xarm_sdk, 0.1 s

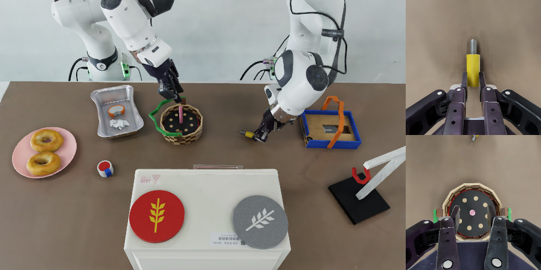R 369 -81 167, 4 43 -90, 100 -9 1, 40. L 413 187 10, -15 -28 -95, -91 42 2, 18. Camera 1059 -40 887, -59 4 -80, 2 100 3
right.set_servo_cartesian([369.5, -80.8, 166.5, 179.7, -25.4, 84.9])
right.set_gripper_position(387)
left.set_servo_cartesian([413.3, 186.5, 10.1, 178.6, -18.6, -114.5])
left.set_gripper_position(169)

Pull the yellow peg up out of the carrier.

right.set_servo_cartesian([369.4, -80.9, 166.3, 179.8, -25.4, 84.7])
right.set_gripper_position(389)
left.set_servo_cartesian([419.3, 176.7, 15.2, 179.9, -19.9, -115.3])
left.set_gripper_position(0)
